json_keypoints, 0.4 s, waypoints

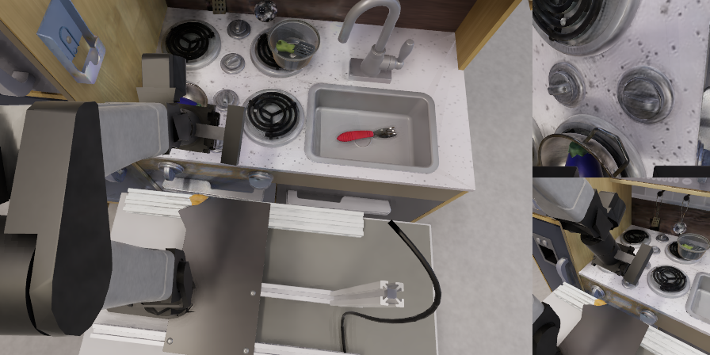R 301 57 121, 47 -3 -88, -88 6 -47, 14. Camera -4 -143 703, 35 3 -94, 10 -100 0
{"arm": {"points": [244.6, 60.8, 226.5, 316.1, 55.8, 128.8, 286.5, 57.9, 112.9]}}

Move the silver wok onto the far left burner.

{"arm": {"points": [244.4, 60.3, 224.1, 308.9, 55.7, 122.4, 291.2, 57.0, 113.1]}}
